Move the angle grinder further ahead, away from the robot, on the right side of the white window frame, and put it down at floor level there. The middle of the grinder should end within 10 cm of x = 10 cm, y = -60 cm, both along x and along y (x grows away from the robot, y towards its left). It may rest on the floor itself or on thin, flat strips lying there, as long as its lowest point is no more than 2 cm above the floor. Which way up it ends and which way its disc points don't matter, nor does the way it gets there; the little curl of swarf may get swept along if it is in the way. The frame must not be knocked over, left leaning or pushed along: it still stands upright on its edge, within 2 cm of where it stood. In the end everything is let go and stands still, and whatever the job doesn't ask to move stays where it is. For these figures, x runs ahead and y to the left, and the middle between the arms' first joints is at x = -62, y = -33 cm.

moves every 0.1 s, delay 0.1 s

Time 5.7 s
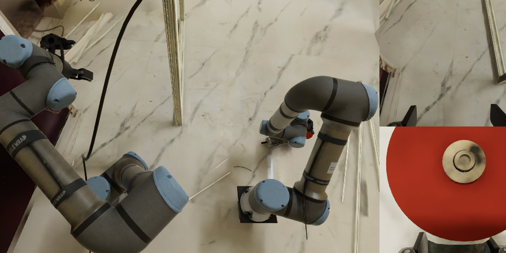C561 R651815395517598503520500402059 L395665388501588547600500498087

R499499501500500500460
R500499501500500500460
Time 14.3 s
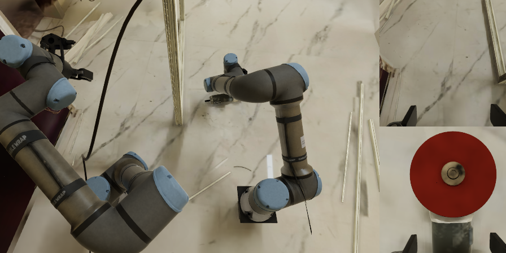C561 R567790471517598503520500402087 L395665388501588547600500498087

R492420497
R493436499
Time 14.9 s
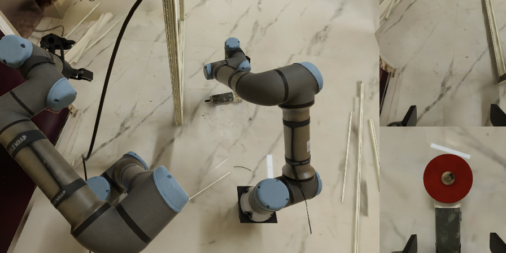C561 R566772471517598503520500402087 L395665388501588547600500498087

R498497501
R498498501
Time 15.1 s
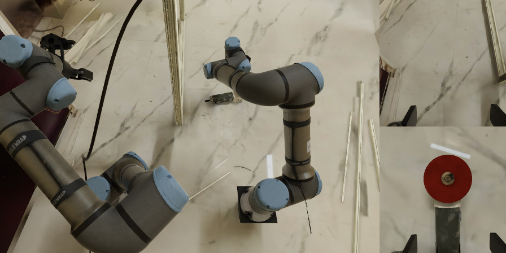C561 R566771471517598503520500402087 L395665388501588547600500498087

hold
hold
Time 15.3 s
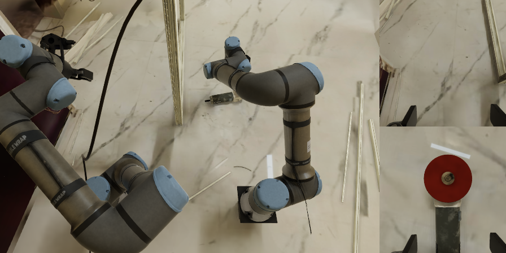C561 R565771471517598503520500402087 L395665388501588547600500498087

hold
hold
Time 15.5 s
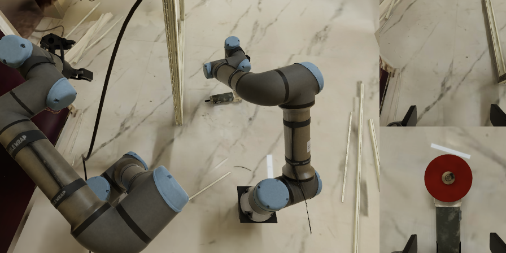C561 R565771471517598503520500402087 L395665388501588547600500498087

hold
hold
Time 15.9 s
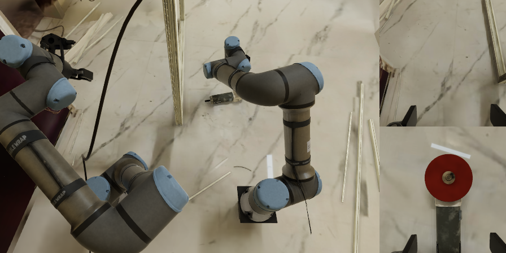C561 R565771471517598503520500402087 L395665388501588547600500498087

hold
hold
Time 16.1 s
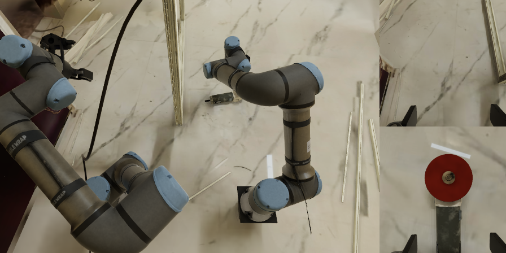C561 R565771471517598503520500402087 L395665388501588547600500498087

hold
hold
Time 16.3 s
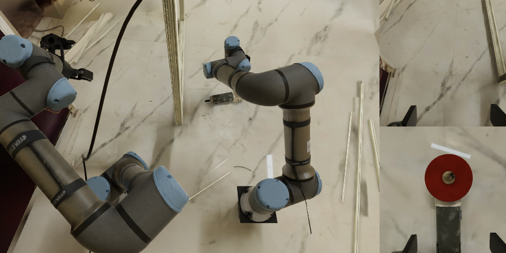C561 R565771471517598504520500402087 L395665388501588547600500498087

hold
hold
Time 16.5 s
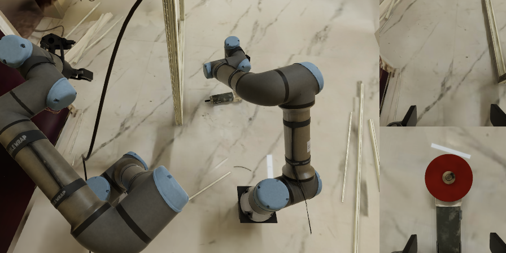C561 R565771471517598504520500402087 L395665388501588547600500498087

done
